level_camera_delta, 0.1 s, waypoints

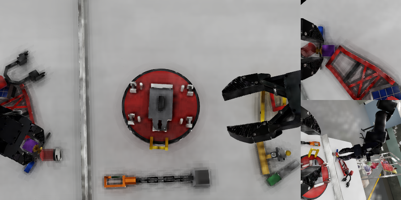R 143 859 200, -94 31 -14, -5 28 96, 65. L -255 1038 165, 17 98 -8, 45 0 89, 30. Camera 1071, 0 97 25, 100 0 0

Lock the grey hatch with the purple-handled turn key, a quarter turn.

R501500499500500500501 L500510502500500500501
